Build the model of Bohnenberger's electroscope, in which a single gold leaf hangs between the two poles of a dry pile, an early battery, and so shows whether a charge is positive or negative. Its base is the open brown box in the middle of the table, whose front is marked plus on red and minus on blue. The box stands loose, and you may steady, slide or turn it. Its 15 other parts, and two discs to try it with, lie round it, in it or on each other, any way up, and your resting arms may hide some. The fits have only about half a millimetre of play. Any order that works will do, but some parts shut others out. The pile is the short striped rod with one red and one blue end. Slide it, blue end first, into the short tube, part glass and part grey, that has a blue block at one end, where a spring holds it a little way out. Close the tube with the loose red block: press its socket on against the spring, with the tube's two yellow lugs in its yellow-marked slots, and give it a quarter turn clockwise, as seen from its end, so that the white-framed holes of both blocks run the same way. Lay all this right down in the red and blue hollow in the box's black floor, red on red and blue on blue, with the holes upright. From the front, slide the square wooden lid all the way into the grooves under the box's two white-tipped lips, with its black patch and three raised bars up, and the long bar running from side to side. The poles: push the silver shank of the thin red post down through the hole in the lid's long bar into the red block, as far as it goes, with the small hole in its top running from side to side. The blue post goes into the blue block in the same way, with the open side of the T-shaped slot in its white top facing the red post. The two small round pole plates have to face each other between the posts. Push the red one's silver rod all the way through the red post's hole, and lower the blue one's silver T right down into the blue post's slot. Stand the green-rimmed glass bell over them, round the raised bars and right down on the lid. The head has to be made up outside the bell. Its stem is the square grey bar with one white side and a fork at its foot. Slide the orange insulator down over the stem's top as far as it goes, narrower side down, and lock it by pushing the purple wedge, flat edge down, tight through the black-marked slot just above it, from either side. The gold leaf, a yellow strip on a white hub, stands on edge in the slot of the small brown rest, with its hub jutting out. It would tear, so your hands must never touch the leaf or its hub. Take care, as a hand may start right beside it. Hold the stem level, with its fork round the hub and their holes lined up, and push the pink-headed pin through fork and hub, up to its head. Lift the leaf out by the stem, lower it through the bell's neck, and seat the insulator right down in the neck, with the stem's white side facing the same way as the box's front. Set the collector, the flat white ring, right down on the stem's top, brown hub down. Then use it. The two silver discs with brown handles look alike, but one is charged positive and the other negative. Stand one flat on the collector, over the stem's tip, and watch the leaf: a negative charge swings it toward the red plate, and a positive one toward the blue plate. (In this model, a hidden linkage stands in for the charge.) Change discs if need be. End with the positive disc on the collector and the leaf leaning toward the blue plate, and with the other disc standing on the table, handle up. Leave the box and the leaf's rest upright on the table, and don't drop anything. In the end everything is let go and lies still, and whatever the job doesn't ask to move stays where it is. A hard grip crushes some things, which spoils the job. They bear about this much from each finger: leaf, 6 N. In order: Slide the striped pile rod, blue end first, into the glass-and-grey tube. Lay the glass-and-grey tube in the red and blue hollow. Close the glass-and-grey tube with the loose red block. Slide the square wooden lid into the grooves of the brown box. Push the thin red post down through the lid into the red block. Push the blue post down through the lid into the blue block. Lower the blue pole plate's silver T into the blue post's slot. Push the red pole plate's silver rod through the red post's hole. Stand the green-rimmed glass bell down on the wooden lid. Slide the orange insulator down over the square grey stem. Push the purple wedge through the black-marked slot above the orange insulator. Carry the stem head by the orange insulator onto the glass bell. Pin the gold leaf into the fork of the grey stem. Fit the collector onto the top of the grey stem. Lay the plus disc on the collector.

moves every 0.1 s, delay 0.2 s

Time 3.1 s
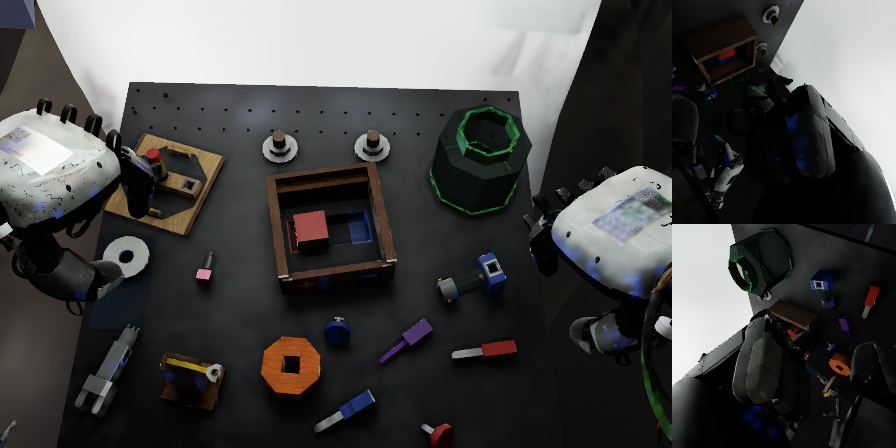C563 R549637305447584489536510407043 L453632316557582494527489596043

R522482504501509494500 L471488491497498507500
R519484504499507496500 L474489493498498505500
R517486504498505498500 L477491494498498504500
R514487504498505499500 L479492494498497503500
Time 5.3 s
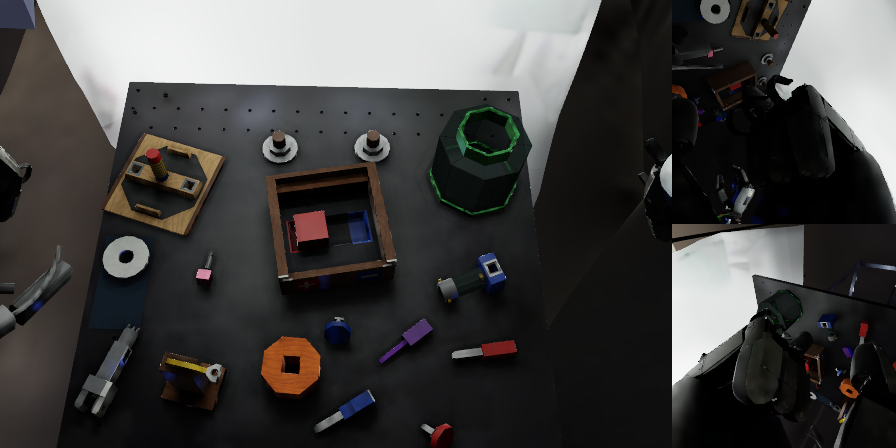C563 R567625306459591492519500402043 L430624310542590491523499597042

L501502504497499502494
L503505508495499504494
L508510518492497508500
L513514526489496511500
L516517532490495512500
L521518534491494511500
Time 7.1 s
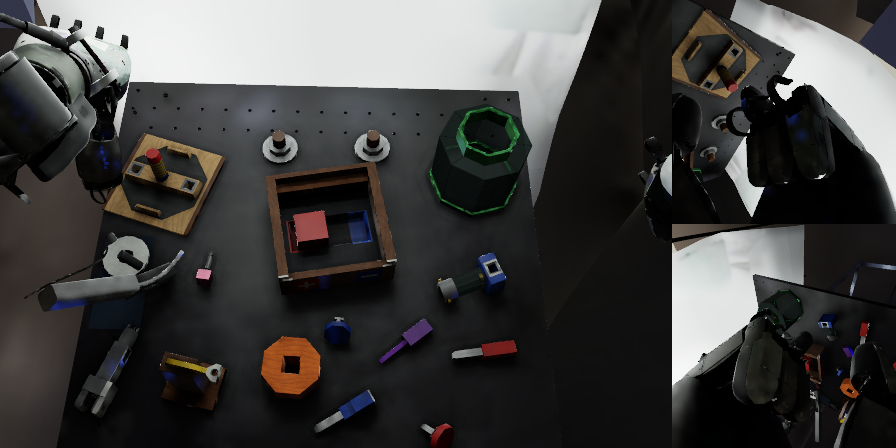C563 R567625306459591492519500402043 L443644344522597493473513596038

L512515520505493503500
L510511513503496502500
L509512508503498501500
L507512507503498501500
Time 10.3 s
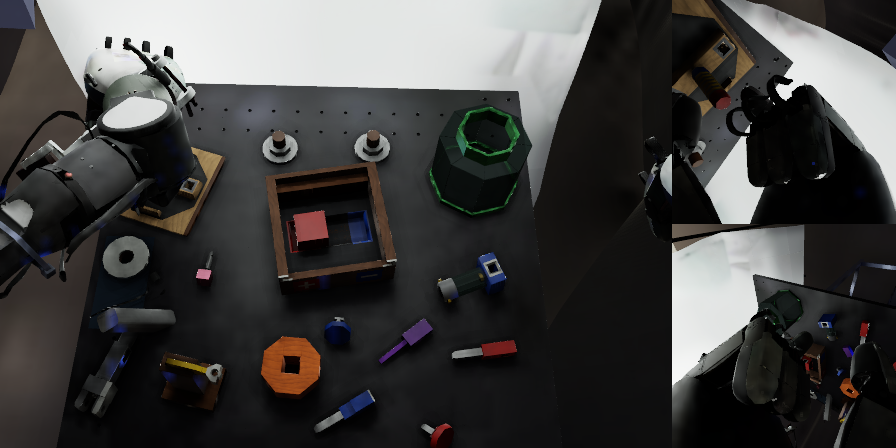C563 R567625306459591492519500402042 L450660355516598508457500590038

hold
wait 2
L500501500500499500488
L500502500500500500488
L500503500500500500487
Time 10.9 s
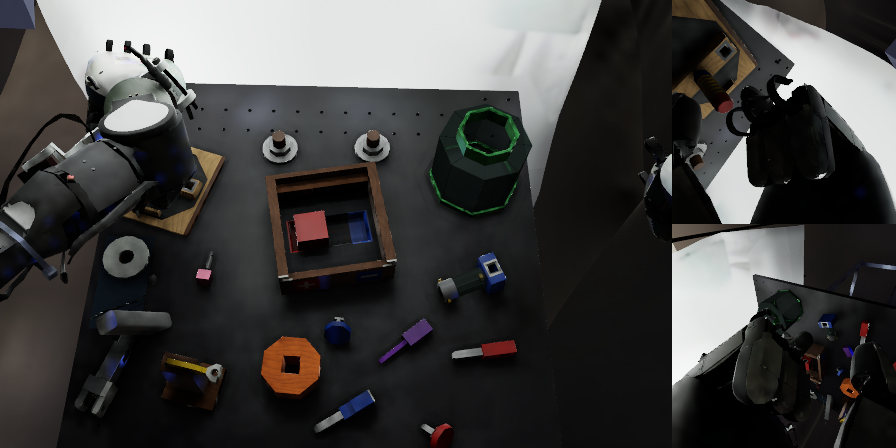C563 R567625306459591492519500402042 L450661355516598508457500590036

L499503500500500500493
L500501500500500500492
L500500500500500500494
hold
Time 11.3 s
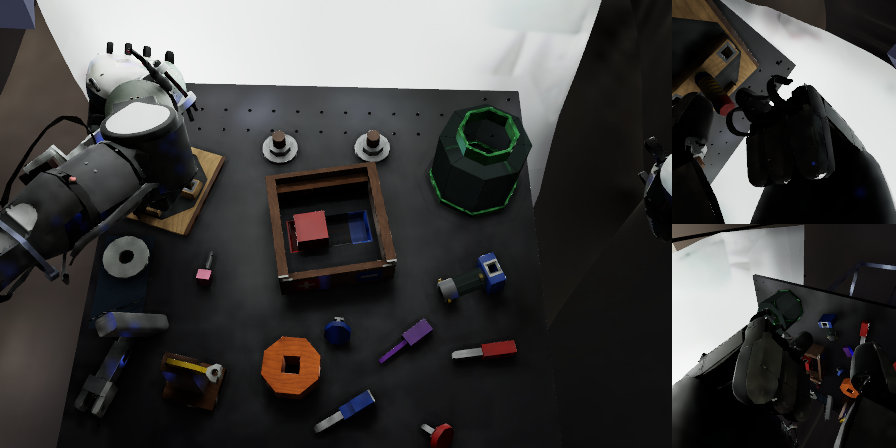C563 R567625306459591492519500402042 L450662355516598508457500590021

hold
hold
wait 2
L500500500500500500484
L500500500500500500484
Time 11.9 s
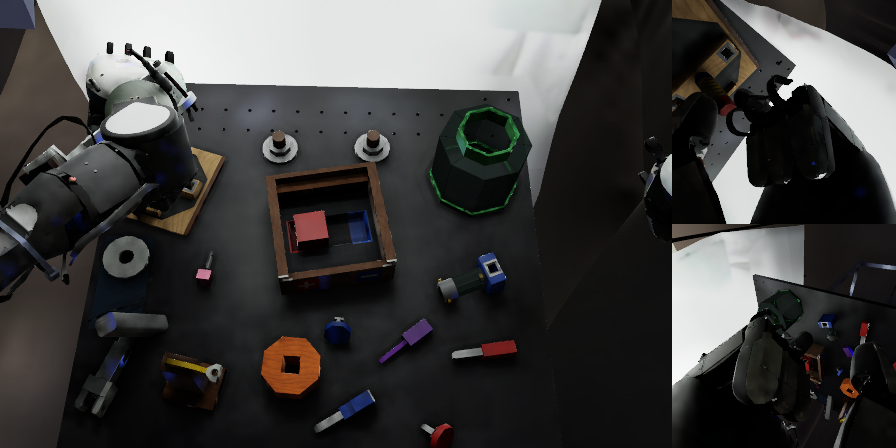C563 R567625306459591492519500402042 L450662355516598508457500590018

L500500500500500500490
L500500500500500500490
L500500500500500500490
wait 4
R497503502499500497511 L500496500
R495507503498500494511 L500493500
R486516508498498489507 L502485499500500498490
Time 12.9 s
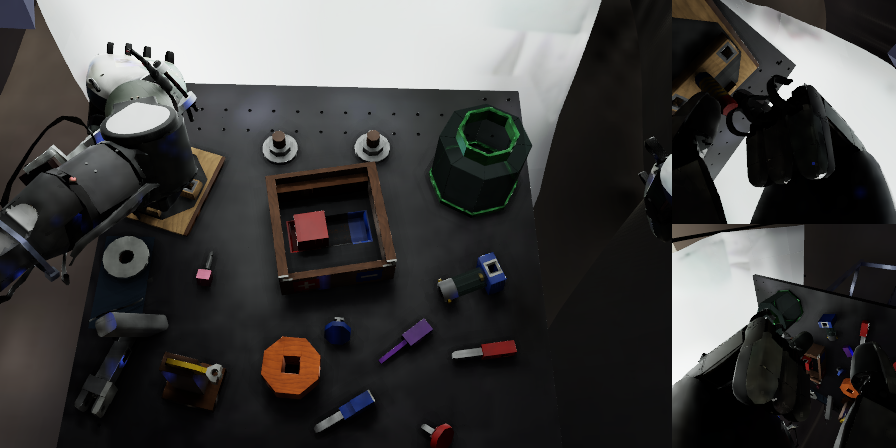C563 R567625307459591492519500402043 L450662355516598508457500590014

R479524512499496486505 L505478498500501497490
R482519509499495488500 L502482499
R479520509500494492500 L506481495500503495490
R478524511501495495500 L511479491499505492490
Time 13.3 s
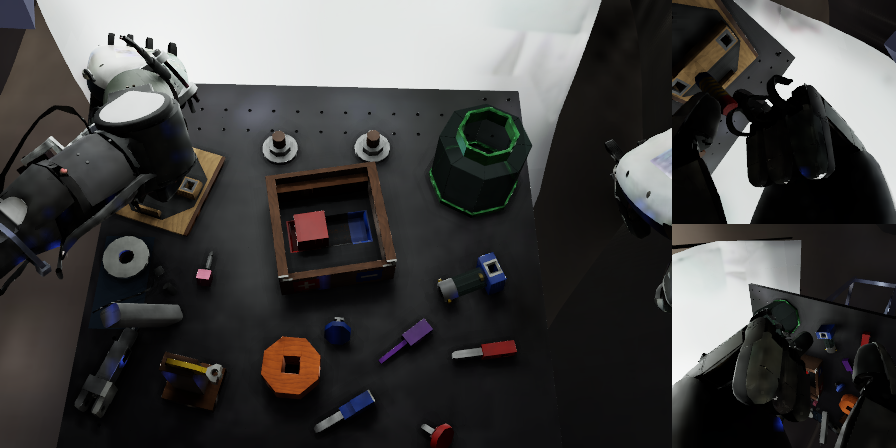C563 R563631310470595490518495402045 L452657355518598507458502591014

R476529511500495494500 L514475490500505490490
R475530511501494496500 L516472490501505489490
R474530512501494499500 L516471488501506488490
R475530511501494500500 L517472488501506488490
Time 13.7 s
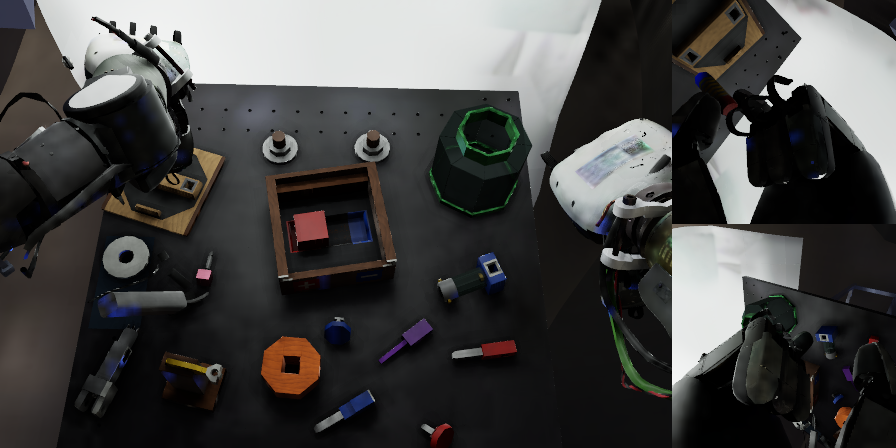C563 R556639314476597490521495402045 L457650351528596504464507593014

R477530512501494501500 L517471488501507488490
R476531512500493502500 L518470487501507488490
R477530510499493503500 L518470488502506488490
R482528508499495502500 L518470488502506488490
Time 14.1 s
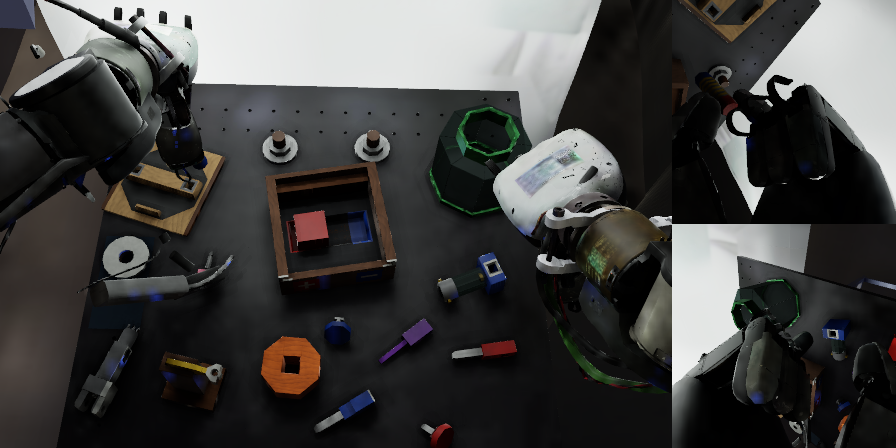C563 R547649320474596491526499404045 L464640346543590500474512596014

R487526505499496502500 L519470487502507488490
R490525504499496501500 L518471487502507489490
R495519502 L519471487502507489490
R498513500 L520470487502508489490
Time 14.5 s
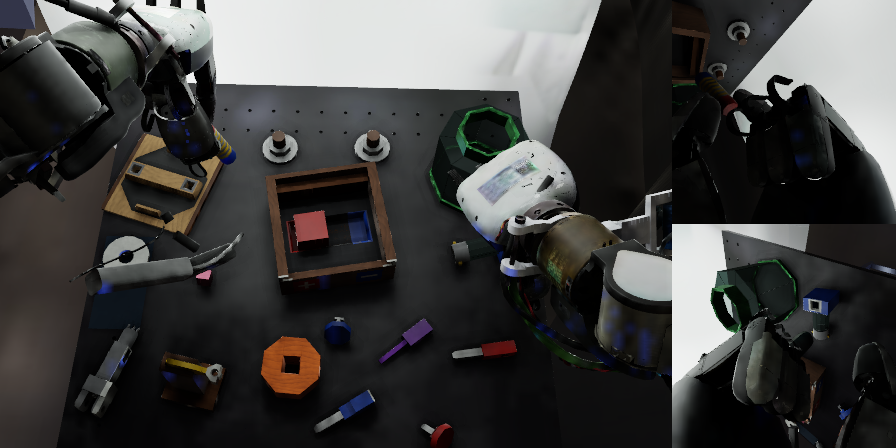C563 R541659323470595490531500405046 L472629341556583496485515598014

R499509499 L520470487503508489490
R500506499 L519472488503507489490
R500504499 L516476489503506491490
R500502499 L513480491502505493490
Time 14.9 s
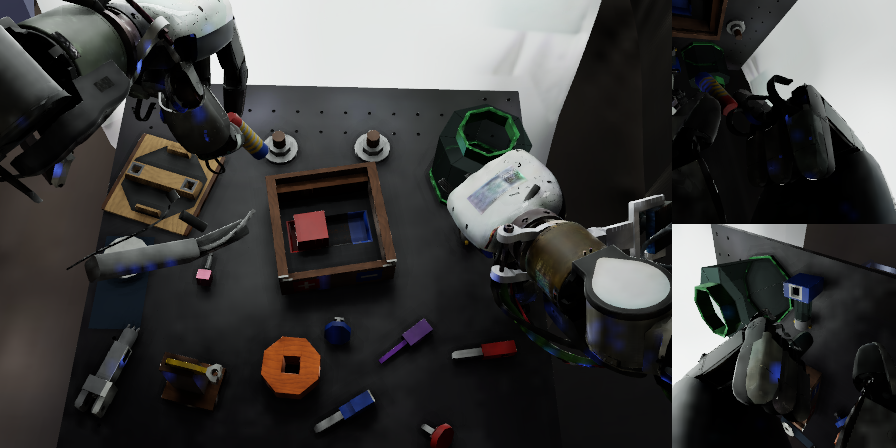C563 R540663324470595489533499406046 L480619335567574491497515599014

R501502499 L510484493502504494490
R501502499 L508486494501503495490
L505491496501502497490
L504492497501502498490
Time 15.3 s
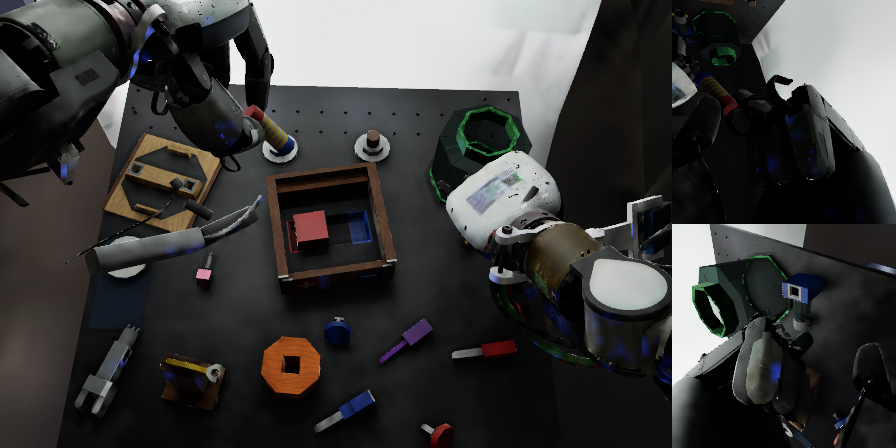C563 R540664324470595489533499406046 L485612332573568488505513599014

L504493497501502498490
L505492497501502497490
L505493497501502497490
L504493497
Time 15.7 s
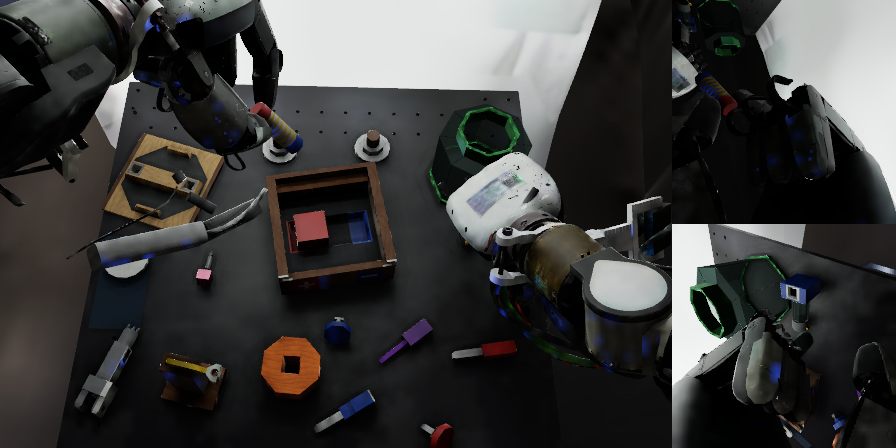C563 R540664324470595489533499406046 L486610331574566486508512599014

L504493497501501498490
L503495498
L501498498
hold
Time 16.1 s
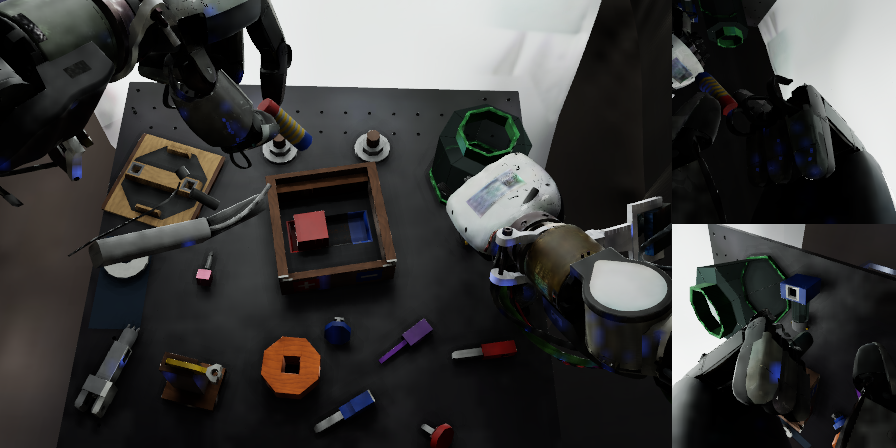C563 R540664324470595488533499406046 L488607330575564486510511599014

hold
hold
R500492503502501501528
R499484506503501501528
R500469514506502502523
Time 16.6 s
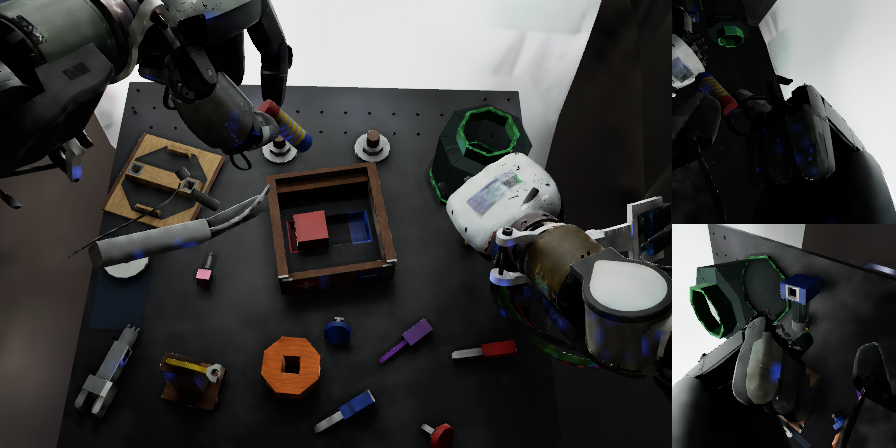C563 R540664324470595489533499406048 L488607329575564485510511599014

R499457521508503504514
R499453529508503503509
R500454533507504503506
R499463535504504502505
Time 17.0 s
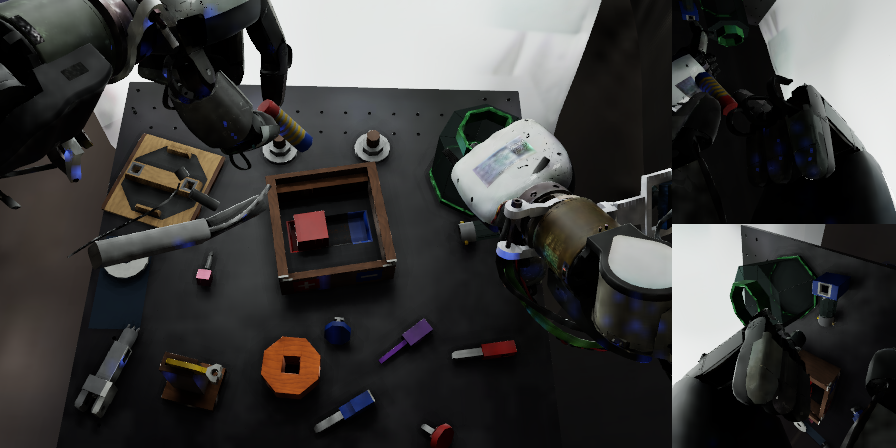C563 R540653329469595496532506406068 L488607329576564485510510599014

R498472536502503499500
R495480531
R493491532498502497500
R494500531496502495500
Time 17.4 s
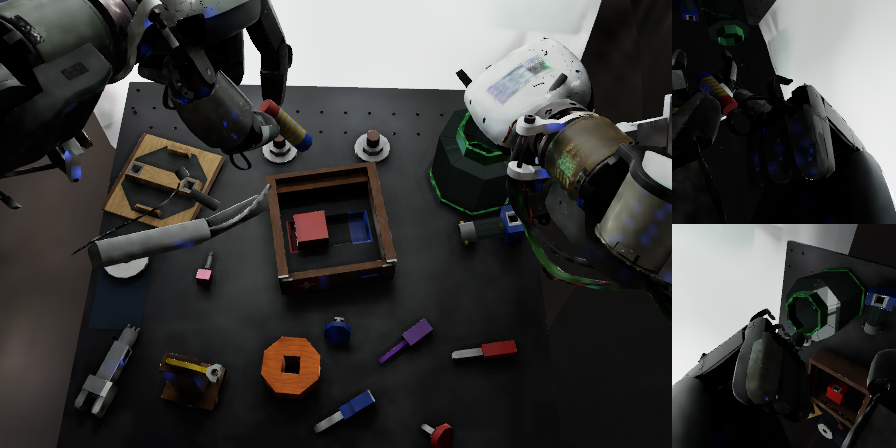C563 R541641342471596501529510405070 L488607329576564485510510599014

R494504528496502496500
R493502518498501498500
R494505512498501498500
R496509508498500498500
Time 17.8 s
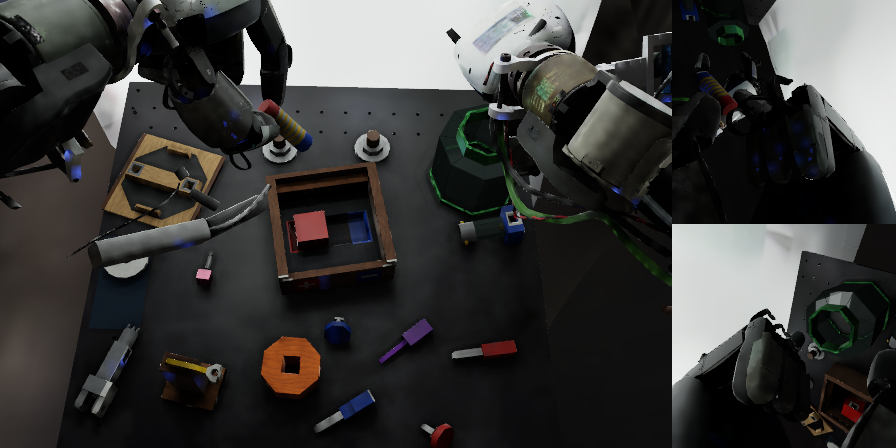C563 R541641352477597498528505404070 L488607329576564485510510599014

R497510507498500499500
R497510505498500499500
R498508504498501498500
R498506503
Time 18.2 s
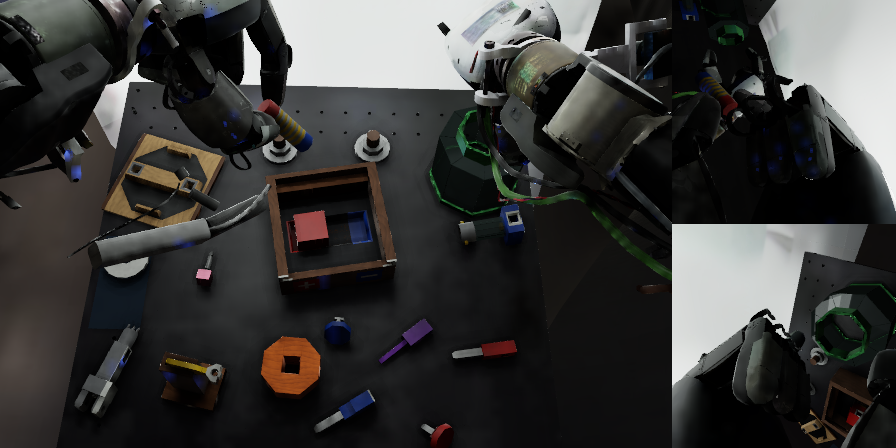C563 R540643356479598496528502404070 L488607329576564485510510599014

R497507502
R498508500
R499508500
R500504500
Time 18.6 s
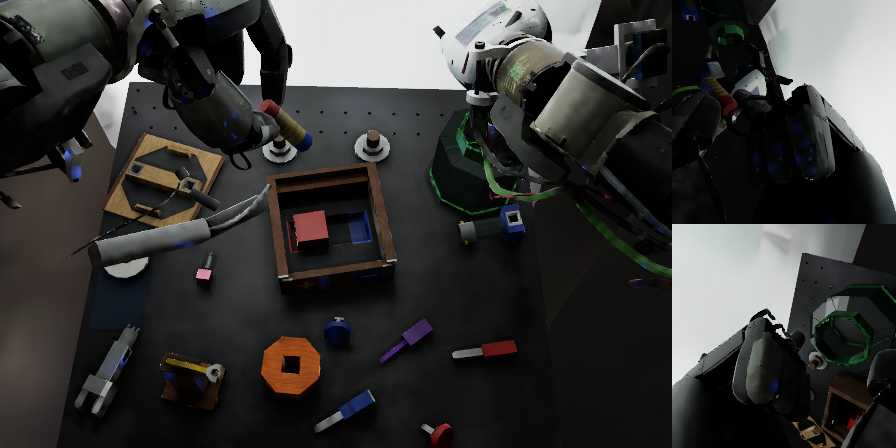C563 R540646357480598495527500404070 L488607329576564485510510599014

hold
hold
hold
R500503500
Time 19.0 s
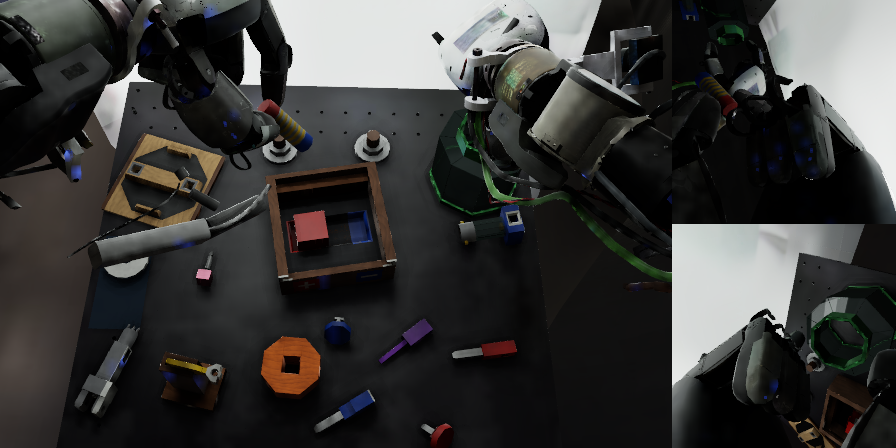C563 R540647357480598495527500404070 L488607329576564485510510599014

R500506501499500500500
R501508501
R501508501
R499507500
R499507500
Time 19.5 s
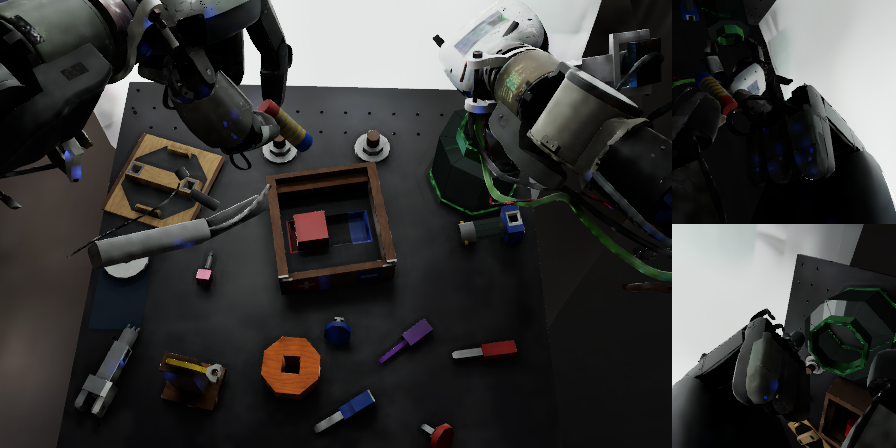C563 R540649357480598494527500404070 L488607329576564485510510599014

R499506500
R500506500
R500504500
R500502500
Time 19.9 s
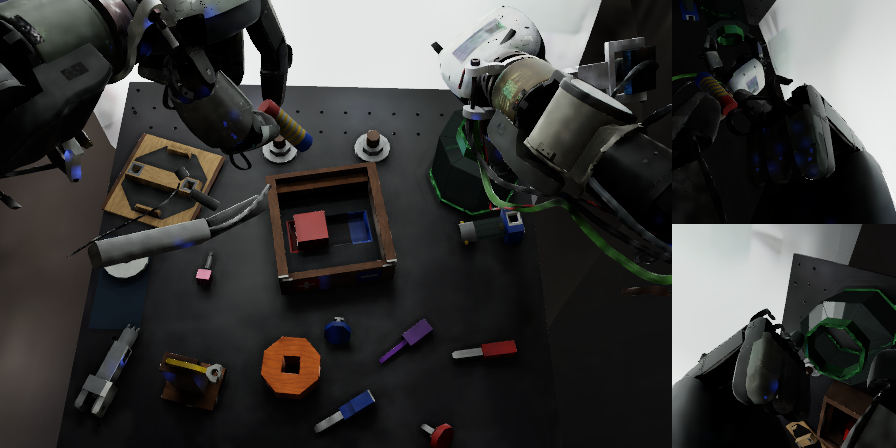C563 R540652357480598494527499404070 L488607329576564485510510599014

hold
hold
R499502499499500500496
R499502499
R499502499500500501493
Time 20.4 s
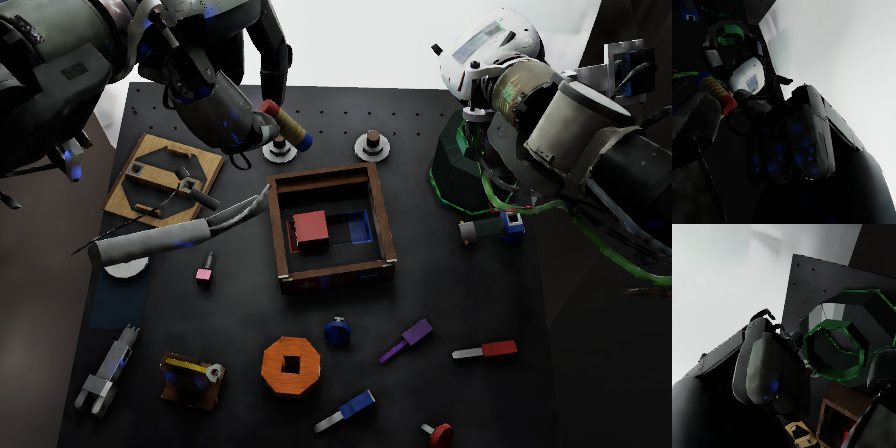C563 R540652357480598494527499404070 L488607329576564485510510599014

R500502499500500501494
R501502499499500500492
R501502499499500499494
R500502499
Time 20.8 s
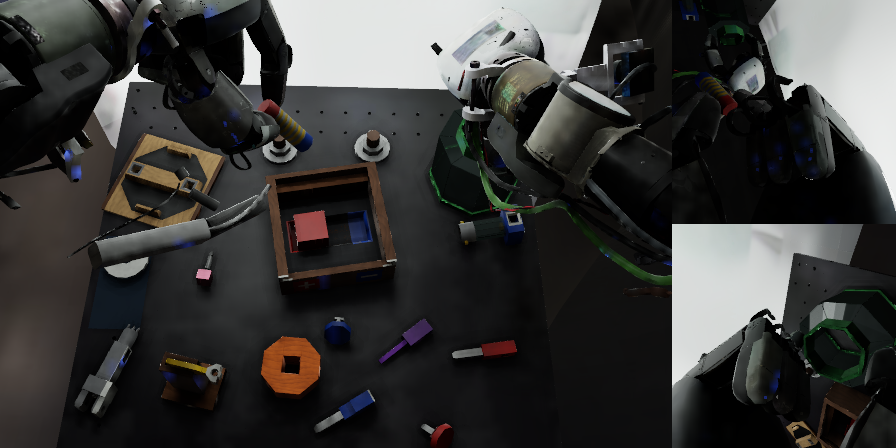C563 R540652357480598494527500404066 L488607329576564485510510599014

R501502499
R501502499
R501502499
R501501499500500500460
R501501499500500500460
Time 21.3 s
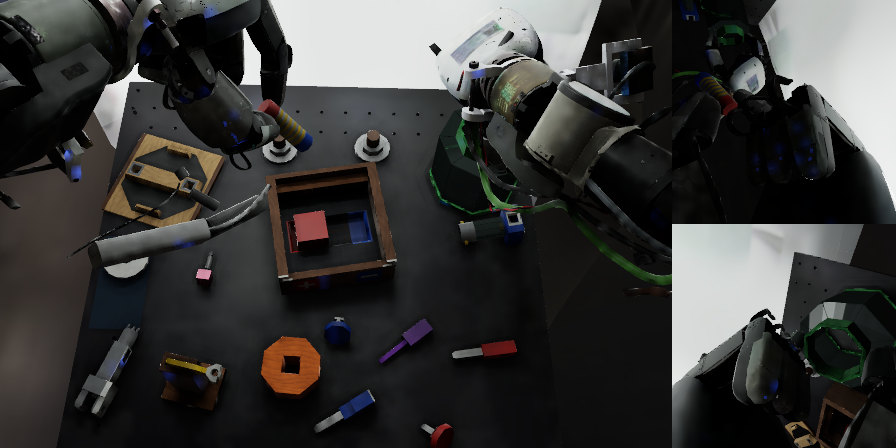C563 R540652358480598494528500404062 L488607329576564485510510599014

R501501499500500500460
R501501500500500500460
R501501500500500500460
hold
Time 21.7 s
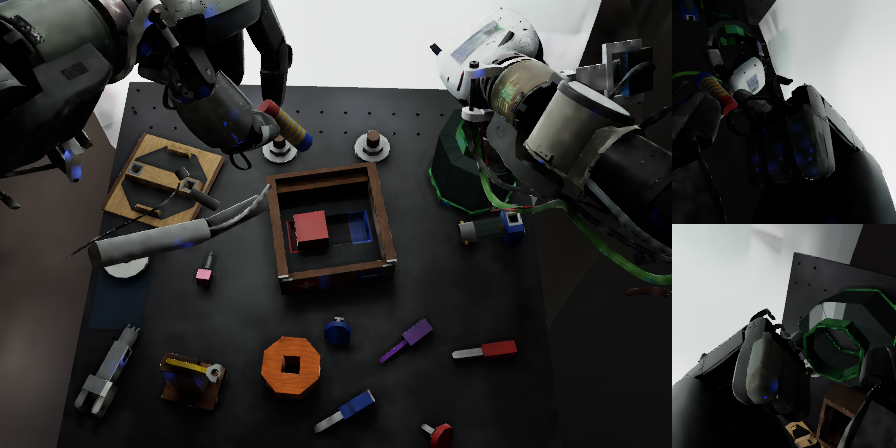C563 R540652357480598494527500404059 L488607329576564485510510599014

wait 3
R500498500
R500496501
R498494504
R496492506
R493491511
R490491516
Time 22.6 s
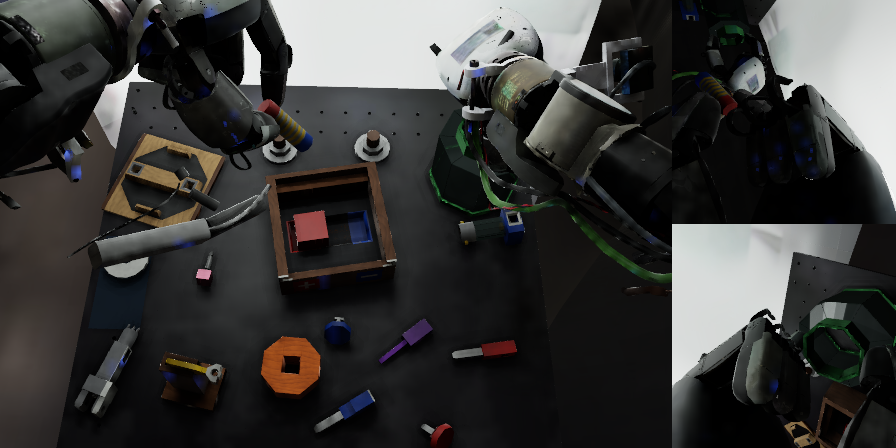C563 R540652357480598493528499404059 L488607329576564485510510599014

R488491519
R487492518
R488493515
R488494513
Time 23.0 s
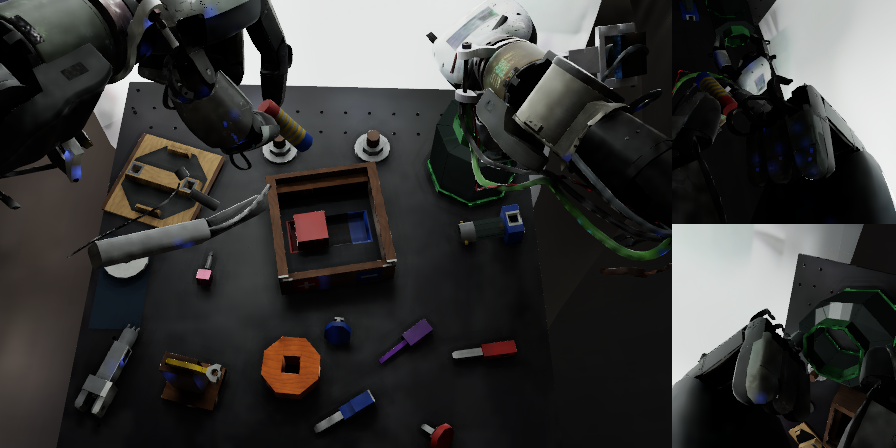C563 R539652361481598492526497404059 L488607329576564485510510599014

R489494512
R489494511
R491494509
R492495508
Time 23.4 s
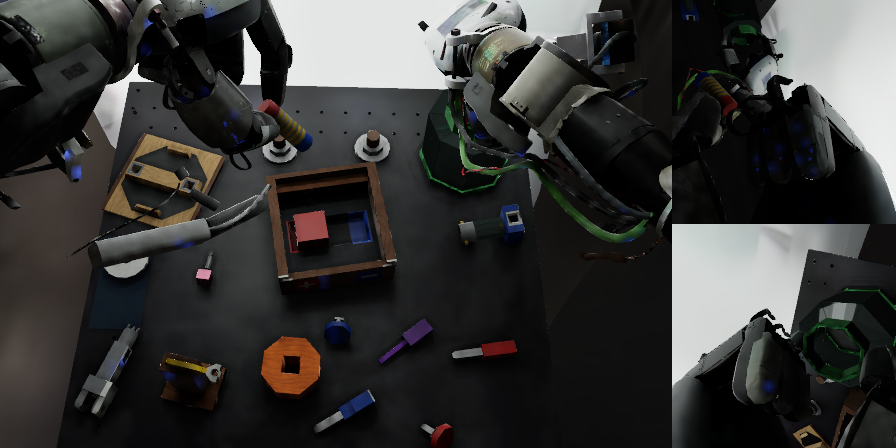C563 R537652365481598492526497404059 L488607329576564485510510599014

R492496509
R493497507
R494498505
R495498503
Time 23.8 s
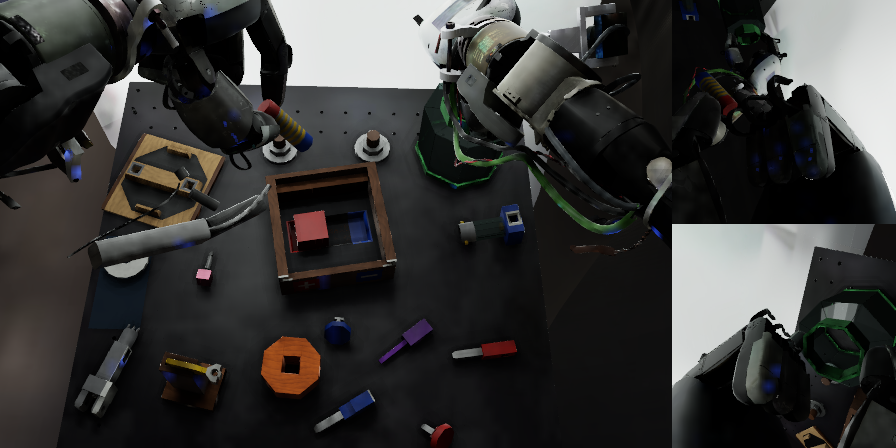C563 R536652367481598493526498404059 L488607329576564485510510599014

R495498502
R495498502
R495498502
R495498502
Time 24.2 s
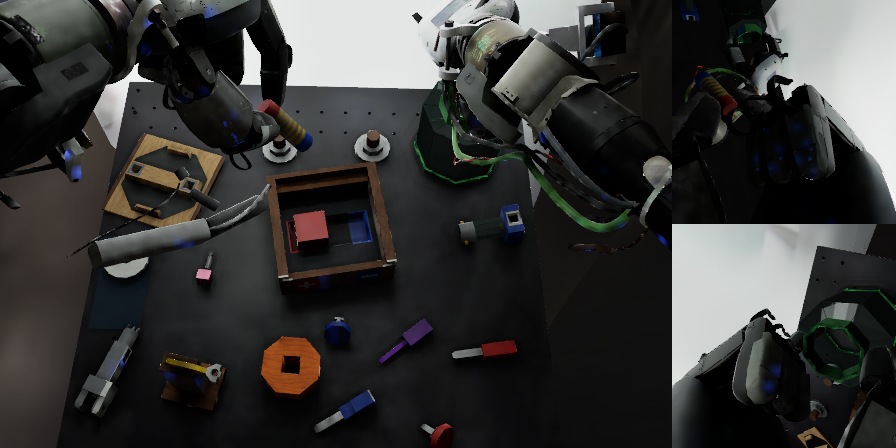C563 R536652368481598493526498404059 L488607329576564485510510599014

R495498501
R496498501
R497498501
R497498501
R498498501
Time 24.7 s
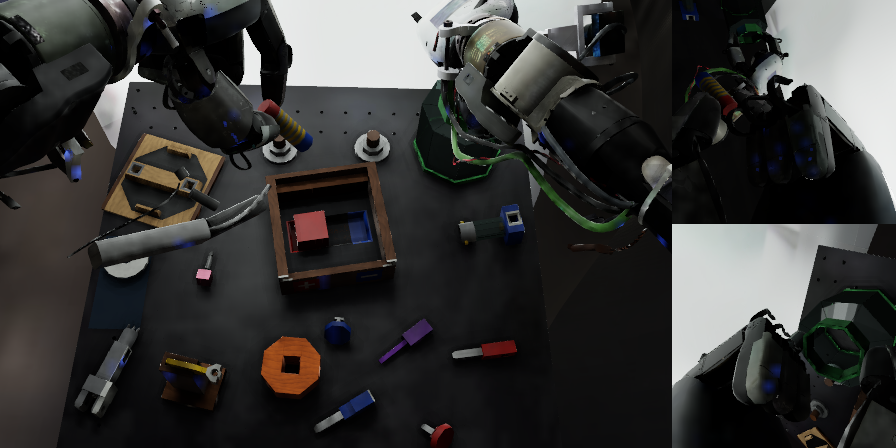C563 R536652368481598493527499404059 L488607329576564485510510599014

R499498501
R499498500
R499498500
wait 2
R501501500
R500502500
R500503500
R500503500
R501504500
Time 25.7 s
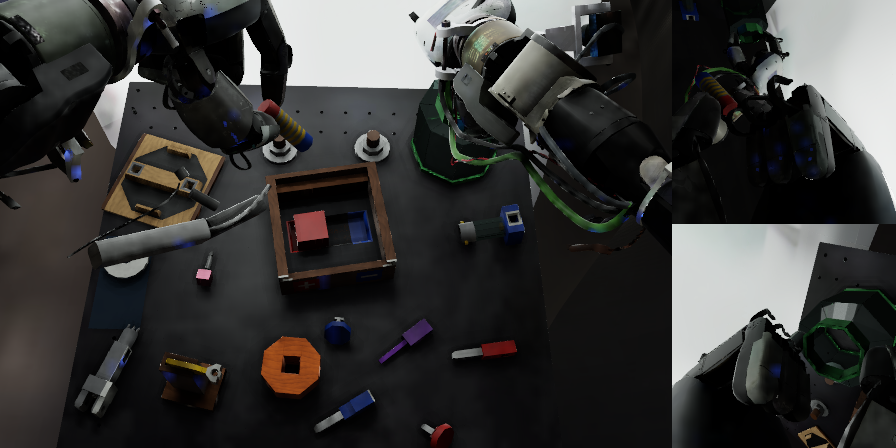C563 R535652368480598494527499404059 L488607329576564485510510599014

R501505500
R501505500
R500500500
hold
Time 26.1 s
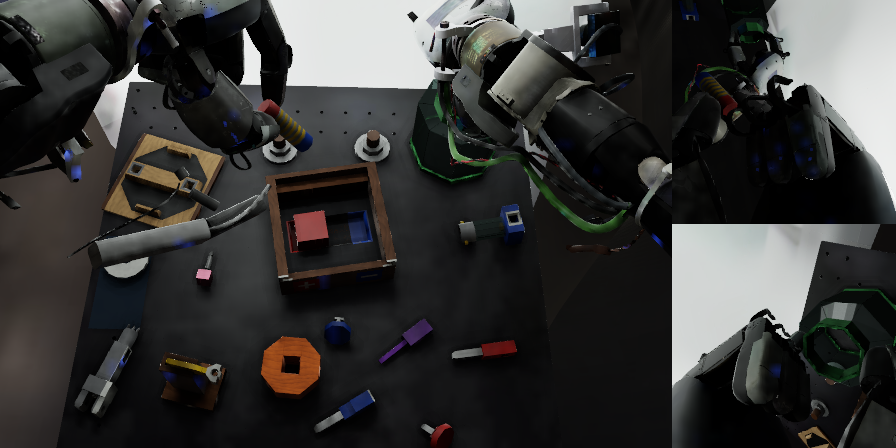C563 R535652368480598494527500404059 L488607329576564485510510599014

hold
hold
R500501500500500500508
hold
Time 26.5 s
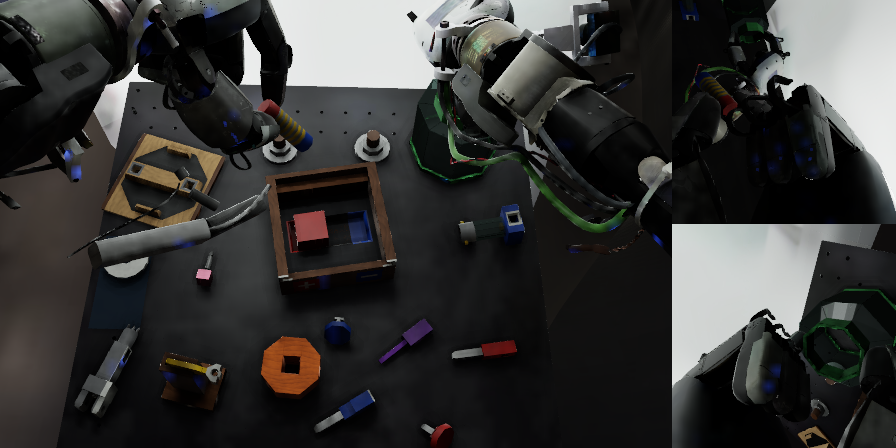C563 R535652368480598494528500404059 L488607329576564485510510599014

hold
hold
hold
R500500500500500500514
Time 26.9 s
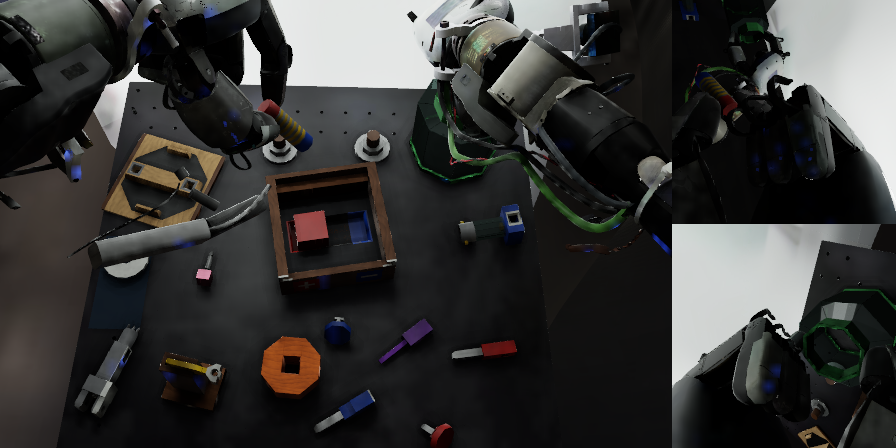C563 R535652368480598494528500404059 L488607329576564485510510599014

hold
R501500500500500500496
hold
hold
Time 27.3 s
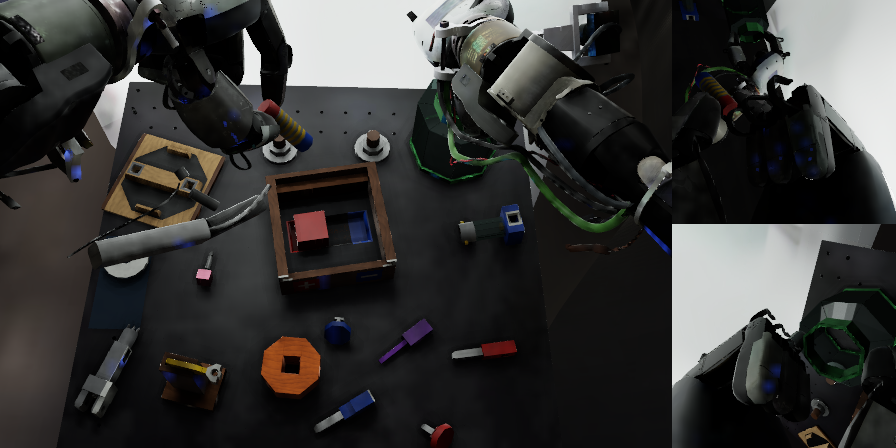C563 R535652368480598494528500404061 L488607329576564485510510599014

hold
hold
hold
R501500500500500500508
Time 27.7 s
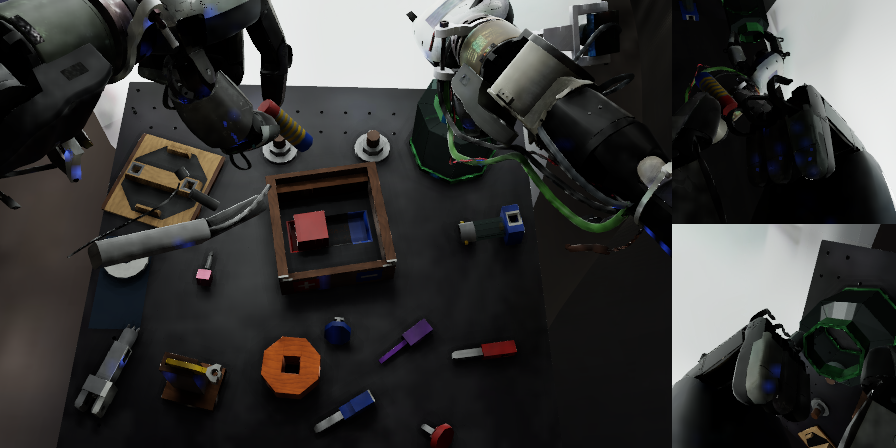C563 R535652368480598494528500404060 L488607329576564485510510599014

R501500500500500500508
R501499500500500500512
R501499500500501500512
R501499500500501500510
R501499500500500500507
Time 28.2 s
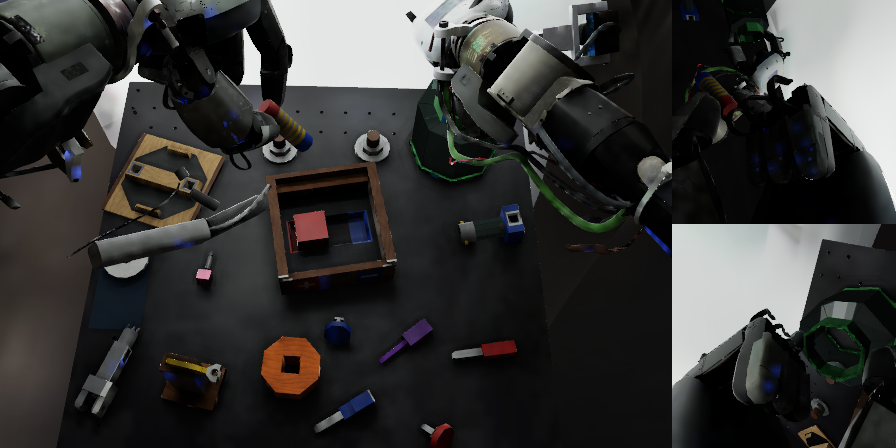C563 R535652368480598494528500404063 L488607329576564485510510599014

R501500500500500500505
R501500500500500500505
hold
R500496500
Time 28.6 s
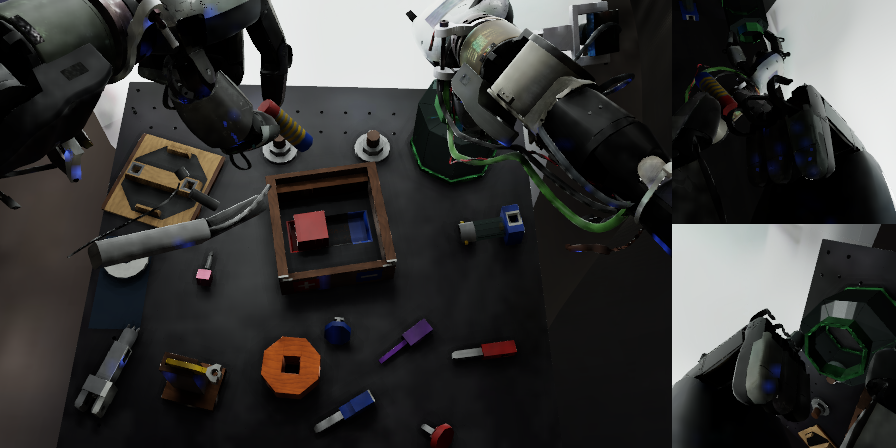C563 R535652368480598494528500404068 L488607329576564485510510599014

R500492500
R500484500
R500478500
R503470496503501504484
R506466489504501506484
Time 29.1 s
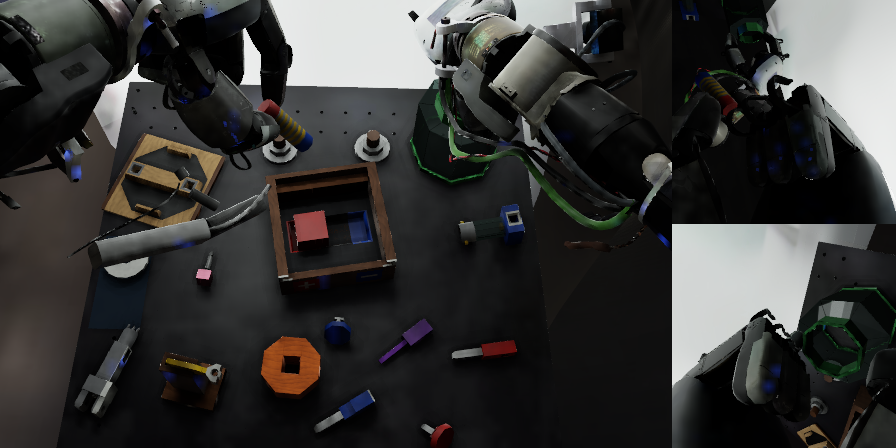C563 R535650367481598493527498404068 L488607329576564485510510599014

R515474478505502507489
R521483471505503508500
R522491470504503506500
R522504470501503503500
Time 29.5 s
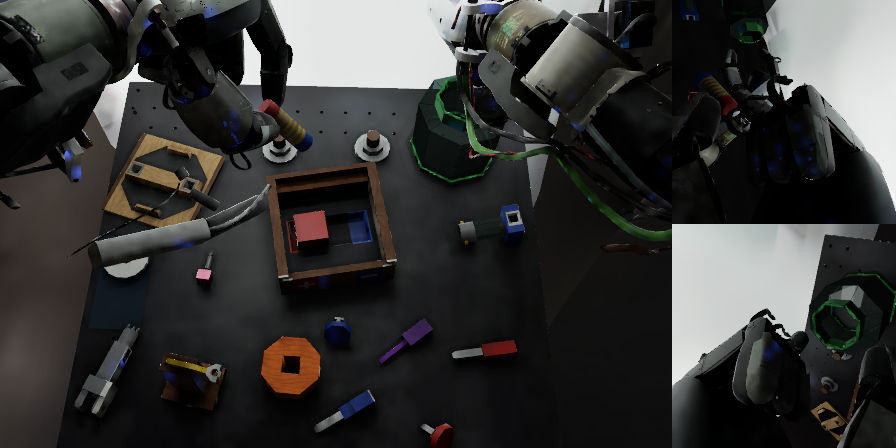C563 R536640362471596498524506403057 L488607329576564485510510599014

R520514470500503501500
R518521470499504501500
R516526474498503499500
R514529477496502497500
